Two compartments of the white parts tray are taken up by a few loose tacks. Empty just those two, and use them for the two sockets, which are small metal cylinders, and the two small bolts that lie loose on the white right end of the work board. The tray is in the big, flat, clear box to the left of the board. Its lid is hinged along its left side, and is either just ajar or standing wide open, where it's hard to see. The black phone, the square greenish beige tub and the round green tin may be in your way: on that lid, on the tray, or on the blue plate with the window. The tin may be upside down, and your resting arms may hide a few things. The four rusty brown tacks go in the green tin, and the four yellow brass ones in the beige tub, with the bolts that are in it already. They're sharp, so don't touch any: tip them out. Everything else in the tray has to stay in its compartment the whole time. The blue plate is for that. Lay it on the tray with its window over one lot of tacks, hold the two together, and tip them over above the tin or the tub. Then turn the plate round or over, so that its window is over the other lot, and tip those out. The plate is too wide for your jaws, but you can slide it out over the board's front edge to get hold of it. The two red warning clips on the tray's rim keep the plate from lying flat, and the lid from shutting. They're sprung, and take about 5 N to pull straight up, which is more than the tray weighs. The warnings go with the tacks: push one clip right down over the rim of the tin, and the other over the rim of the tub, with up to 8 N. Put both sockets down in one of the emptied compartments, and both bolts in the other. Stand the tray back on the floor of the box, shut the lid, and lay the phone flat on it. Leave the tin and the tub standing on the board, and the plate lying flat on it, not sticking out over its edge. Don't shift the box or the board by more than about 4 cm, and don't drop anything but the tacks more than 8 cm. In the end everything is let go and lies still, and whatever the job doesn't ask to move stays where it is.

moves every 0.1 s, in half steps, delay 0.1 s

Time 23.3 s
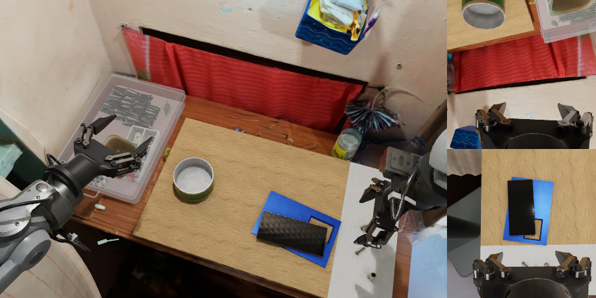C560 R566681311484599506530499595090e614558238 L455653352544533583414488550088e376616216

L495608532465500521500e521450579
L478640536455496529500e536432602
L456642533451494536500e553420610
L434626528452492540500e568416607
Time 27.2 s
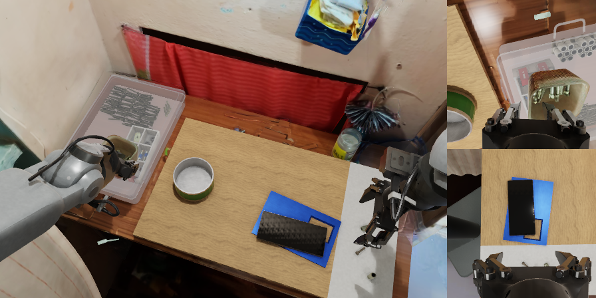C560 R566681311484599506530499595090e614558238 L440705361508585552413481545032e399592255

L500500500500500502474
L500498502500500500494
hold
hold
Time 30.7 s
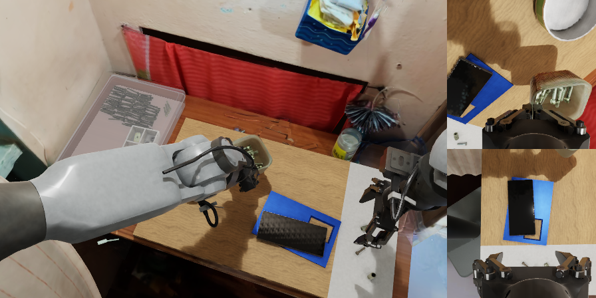C560 R566681311484599506530499595090e614558238 L518692346537585538461477589004e426585274

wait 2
L499536504e503522515
L499606504e509560541
L497630495e514572546
L496580489e507542524
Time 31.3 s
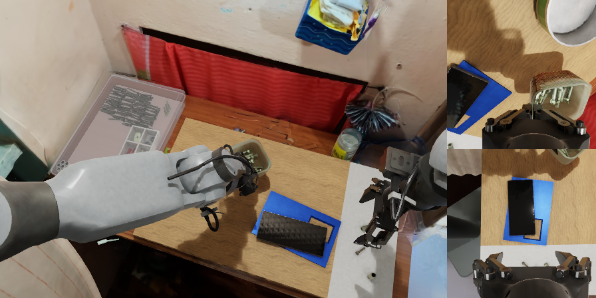C560 R566681311484599506530499595090e614558238 L518704347537584539461476589004e426591277

L500514500
L501494506
L502496502
L502496502
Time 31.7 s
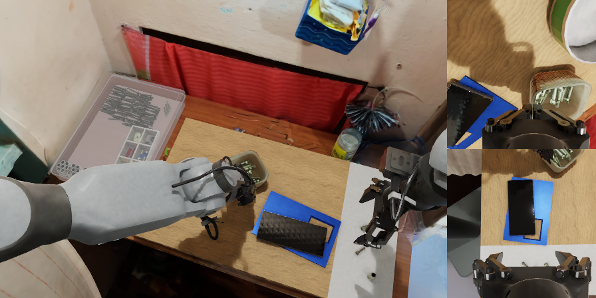C560 R566681311484599506530499595090e614558238 L518711346537585538461477589004e427595280

L502496502
L502496502
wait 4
L500498500500500500540
L500498500500500500540
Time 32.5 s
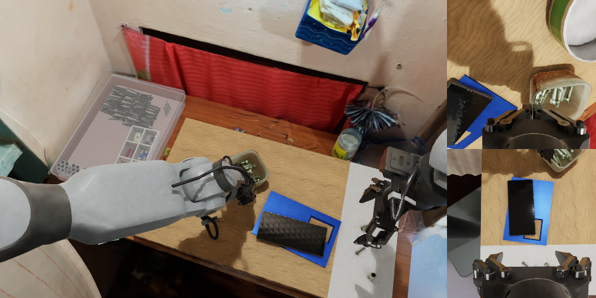C560 R566681311484599506530499595090e614558238 L518710347537585538461477589007e427596280

L500498500500500500540e478524499
L498502498498498500540e471532500
L501466494497498497540
L499426494498500500533
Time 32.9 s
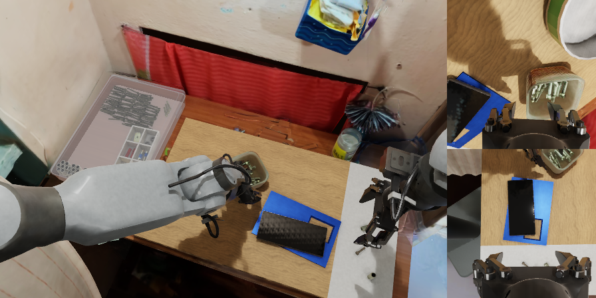C560 R566681311484599506530499595090e614558238 L518708347537585538460477589064e424598279

L500442498500500500517
L501486496500502500506
L498512489
L498510491
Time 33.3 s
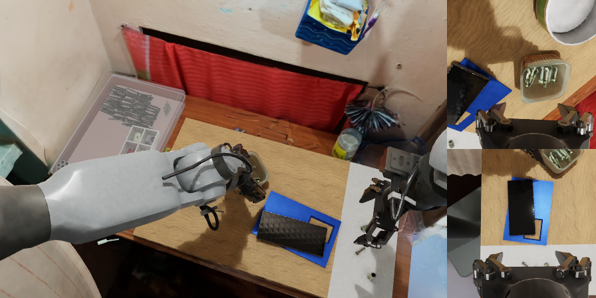C560 R566681311484599506530499595090e614558238 L518698348537584539461476589088e423593276

L498510491
L498510491
L498510491
L498510491
L497508493
L499504496
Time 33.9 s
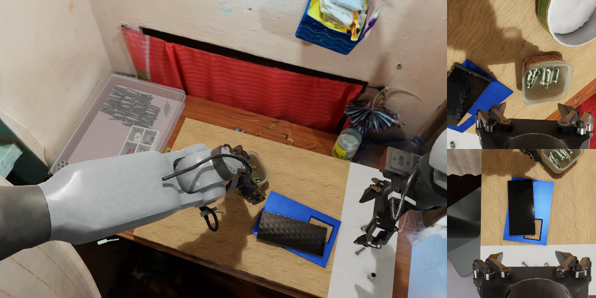C560 R566681311484599506530499595090e614558238 L518699347537584539461477589088e422593276

hold
hold
L490500508502496502500e500498498
L463492527510490508500e497488493
L427478551523482515500e495476485
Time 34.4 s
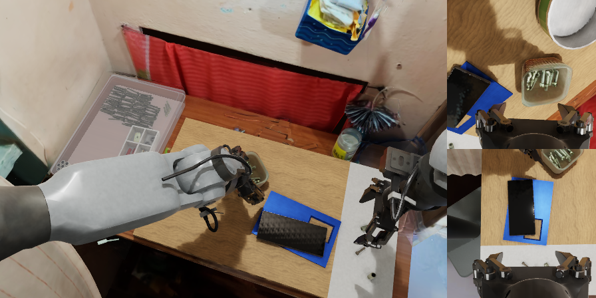C560 R566681311484599506530499595090e614558238 L516699348535584540459475588088e422593276

L397462567532478523500e493466476
L376448571537474529500e492462472
L368430567541474530500e492460470
L371422553539476527500e493462468
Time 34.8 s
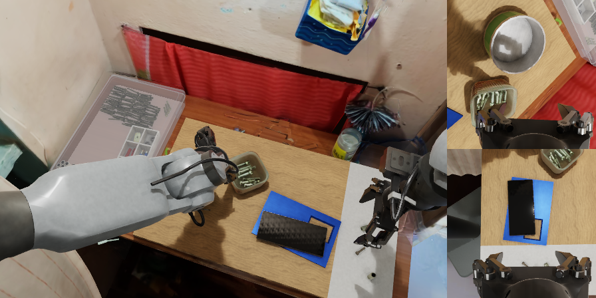C560 R566681311484599506530499595090e614558238 L494690363512576564453447571088e421587272

L386422540534478524500e494466470
L412434525526482520500e497474477
L448456513515490514500e499484485
L479484501505496505500e499492494
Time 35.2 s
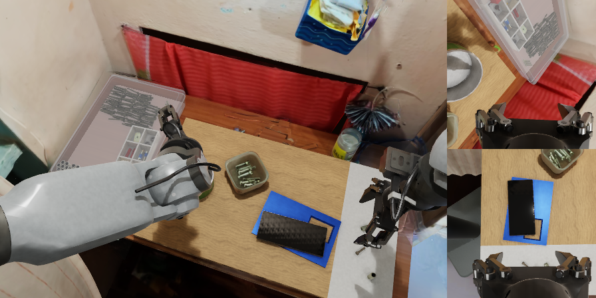C560 R566681311484599506530499595090e614558238 L473676370491560580454426550088e420581267

L494494501
hold
L500496502
L500496502
L500496502
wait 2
L492510498502500502500e499506504
L471538491502496511500e501518515
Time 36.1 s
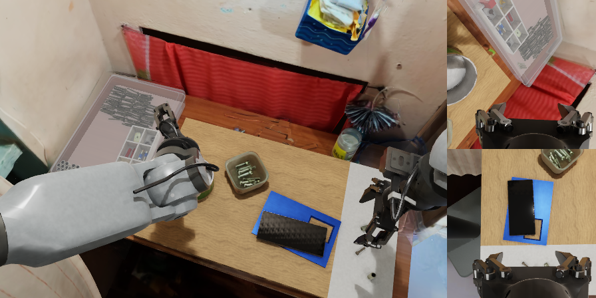C560 R566681311484599506530499595090e614558238 L471675371489558581455425548088e420581267

L446578476500492518500e501538531
L433606458498490526500e503554540
L431614443497490530500e504562544
L439610435497494532500e505566542
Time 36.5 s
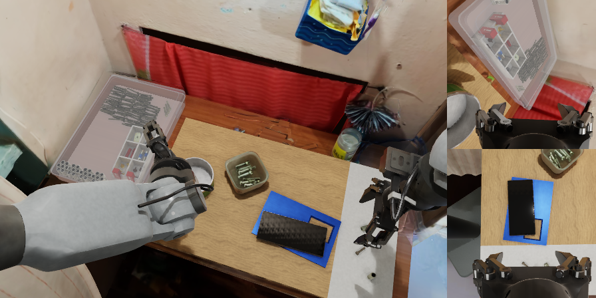C560 R566681311484599506530499595090e614558238 L459688366475553581464417543088e420588272

L450592438497500530500e504562536
L467570445499502524500e504550528
L484544464499502514500e504534517
L496524481e501514506
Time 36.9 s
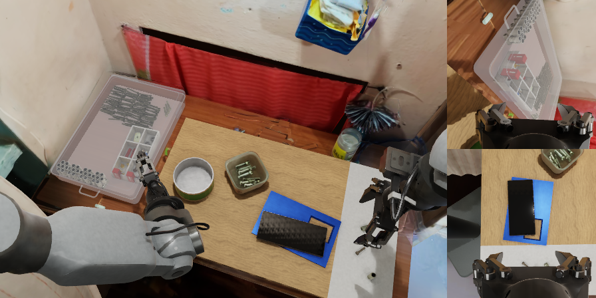C560 R566681311484599506530499595090e614558238 L450703356464546581480411542088e421598278

L499506494
hold
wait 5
L495508513e502506502
L483520539e503512507
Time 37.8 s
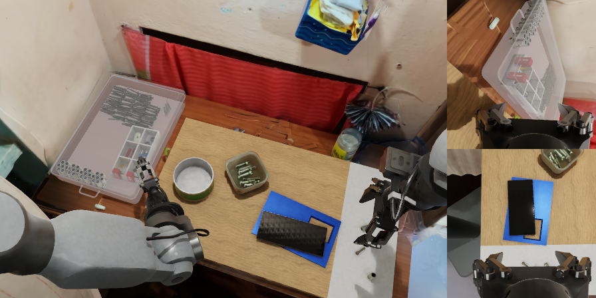C560 R566681311484599506530499595090e614558238 L449705355464547581481412543088e421600279

L475520546e503514507
L484508527e501508504
L496502509
hold
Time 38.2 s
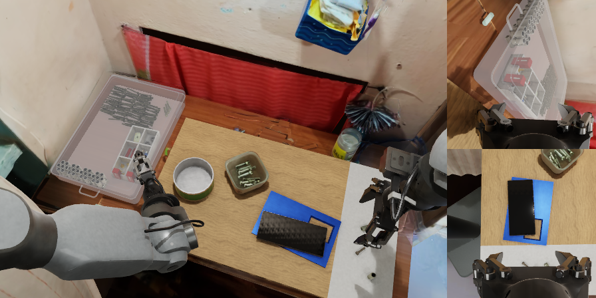C560 R566681311484599506530499595090e614558238 L446708360464547581481412543088e422602280

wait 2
L502476502504500501500
L502454502507500504500
L497440512515500507500e519470498
L493440521521502509500e522476503
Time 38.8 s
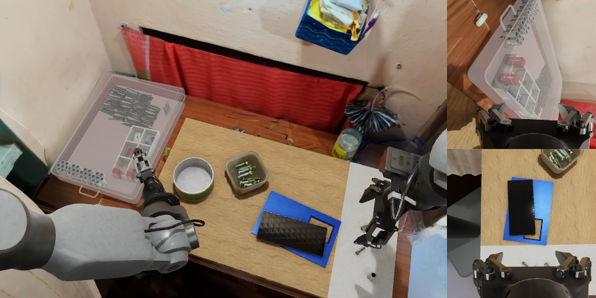C560 R566681311484599506530499595090e614558238 L447704361463544582483410540089e422600279

L487430520524504510500
L485420513524506510500
L479414512513506507500
L472410514503504503500
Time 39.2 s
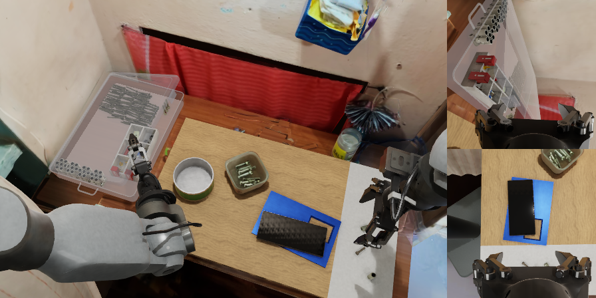C560 R566681311484599506530499595090e614558238 L445690364464529589489404527089e423594277

L461404520502504500500e495410439
L458410521500506500500e498412434
L450414524500504500500
L448420523498504500500
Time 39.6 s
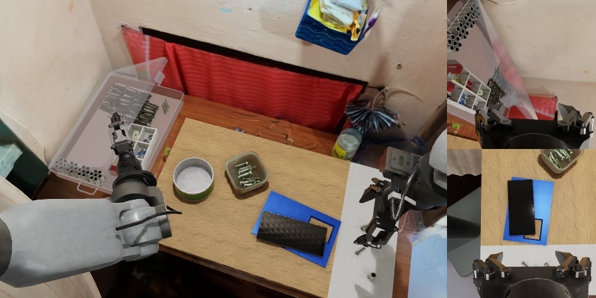C560 R566681311484599506530499595090e614558238 L438674368468530590490405529089e422579266

L466450515
L482474508
L498496502
hold
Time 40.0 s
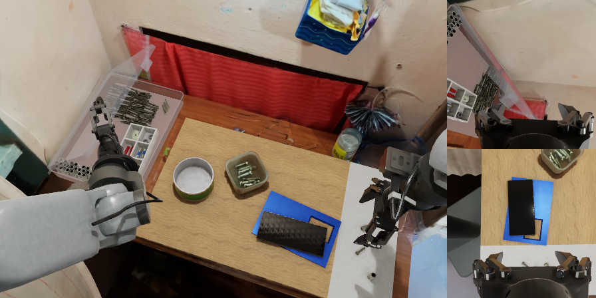C560 R566681311484599506530499595090e614558238 L433666370470531590490405529089e420572259

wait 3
L488490510502500498500e497498495
L463474537503504495500e489492483
L429450562503506495500e482486469
L398428571502508498500e479482458
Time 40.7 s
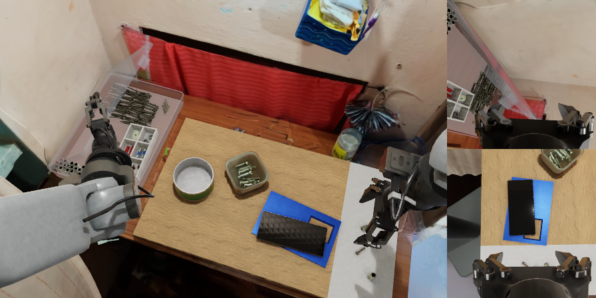C560 R566681311484599506530499595090e614558238 L430664374474532591489405530089e419571257

L388424563500510502500e477482456
L392432541497508505500e480486461
L423454522497504505500e487490475
L465476509e496496489
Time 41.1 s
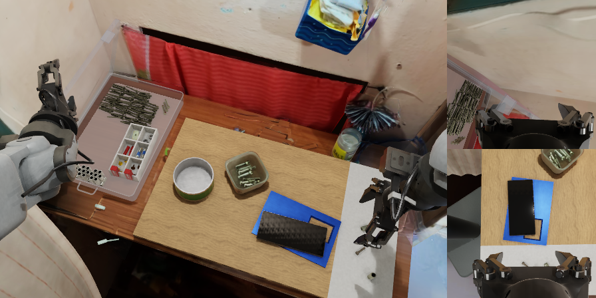C560 R566681311484599506530499595090e614558238 L411652385480534592492406533089e415569249

L493492503
L500496502
L500496502
L500496502
L502496502
L502496500
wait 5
L525502487e503494497
L571510457e511484488
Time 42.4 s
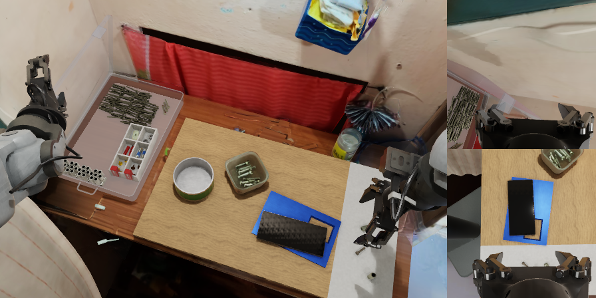C560 R566681311484599506530499595090e614558238 L408650385480534592493406533089e415568248

L588516444e513482487
L558522462e508490494
L515514487
L500508498
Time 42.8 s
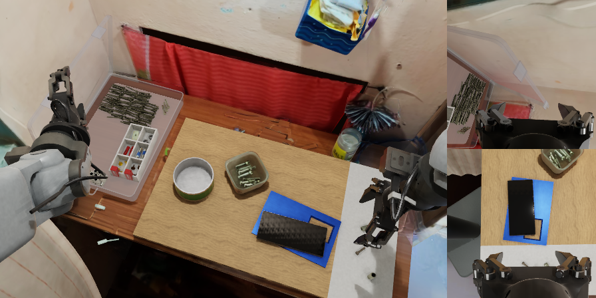C560 R566681311484599506530499595090e614558238 L420651378480533592493406533089e416565246

L500508498
L500508498
L500508498
L500506498
L500506498
L500506498
L500506498
L500506498
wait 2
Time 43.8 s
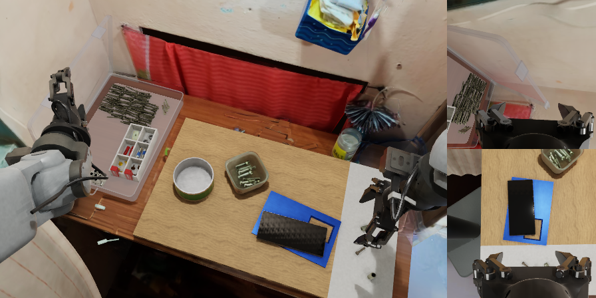C560 R566681311484599506530499595090e614558238 L420652377480534592493406533089e416565246

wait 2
L502504498497498497500e504498501
L513518497490492492500e511496505
L531530491479484483500e521492509
L557542482471482475500e528488512
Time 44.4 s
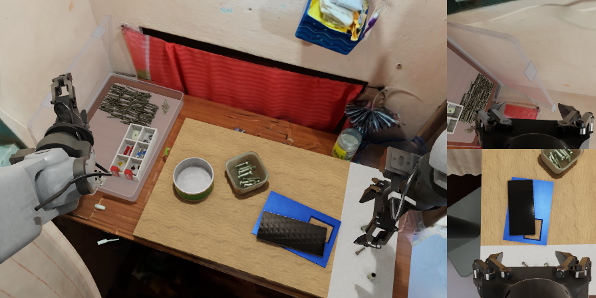C560 R566681311484599506530499595090e614558238 L421656376477542588486409539089e418565247

L583550469466482468500e534486512
L600550457463484465500e534486512
L607542450464488467500e533488509
L596528456471492473500e527490508
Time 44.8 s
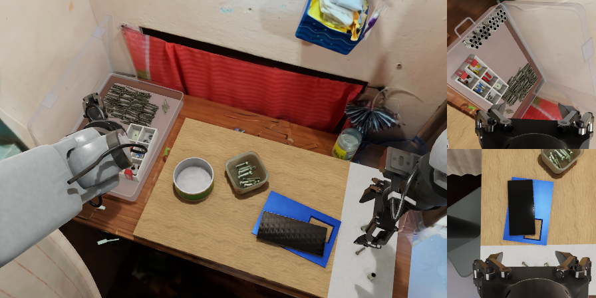C560 R566681311484599506530499595090e614558238 L437670366479569569460430558089e424563249

L565514474483496484500e517494506
L526498494495498495500e506498501
L505494503
L501494504
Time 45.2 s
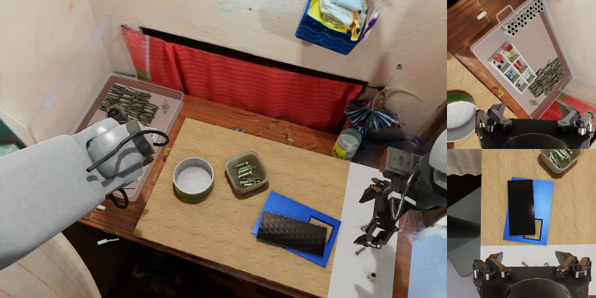C560 R566681311484599506530499595090e614558238 L448673361484578560451441564089e427562251

L501496504
L502496502
L502496502
L502496502
L502496502
L502496502
L502496502
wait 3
L494506507498496498500e498506508
L482530518492484488500e492522527
L468562532485468476500e486544552
L458588542479458467500e482566570
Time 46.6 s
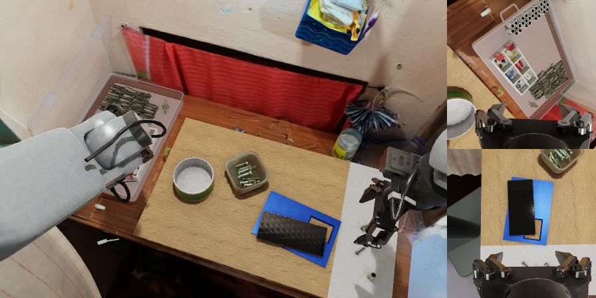C560 R566681311484599506530499595090e614558238 L446677364485582556442447562089e426565254

L457604546476452460500e483582578
L459612546477448456500e483594576
L466610544479452456500e484598570
L475598537482458461500e489592557
